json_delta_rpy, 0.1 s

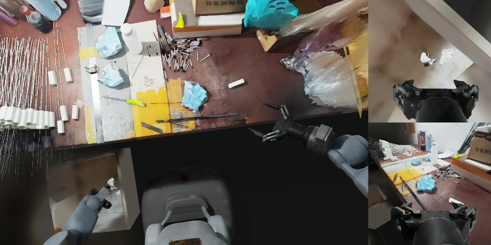R 400 -298 853, 51 66 -55, 79 -61 0, 103. L 90 478 281, -6 15 -99, -76 -64 -6, 103. Camera 334 -26 1646, 9 -2 -100, -13 -99 1

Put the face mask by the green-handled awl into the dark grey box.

{"right": {"grip": 1.00}, "left": {"position": {"x": -0.1, "y": 0.5, "z": 0.0}, "grip": 1.00}}
